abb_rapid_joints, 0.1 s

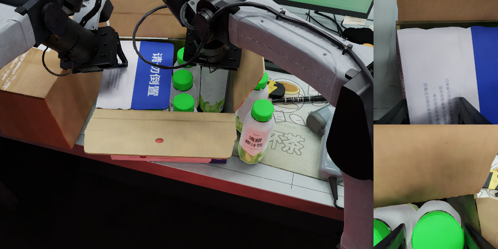R joints 36 113 103 -59 24 45, 410 -95 176, 51 -13 -85, -23 -97 1, 50. L joints -23 102 92 -52 13 -18, 392 105 190, 34 -38 -86, -20 -92 33, 44. Camera -121 -6 751, 54 -3 -84, -6 -100 0
T_ROB_R: MoveAbsJ [35.9,112.9,103.5,-59.0,24.0,44.8], vmax, fine, tool0;
T_ROB_R: g_MoveTo 49.5;
T_ROB_L: MoveAbsJ [-22.8,102.4,92.5,-51.8,12.7,-17.9], vmax, fine, tool0;
T_ROB_L: g_MoveTo 43.8;

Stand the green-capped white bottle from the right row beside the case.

T_ROB_R: MoveAbsJ [35.8,113.2,103.8,-59.1,24.4,44.8], vmax, fine, tool0;
T_ROB_R: g_MoveTo 50.8;
T_ROB_L: MoveAbsJ [-23.6,104.2,90.1,-52.1,12.5,-17.8], vmax, fine, tool0;
T_ROB_L: g_MoveTo 41.0;
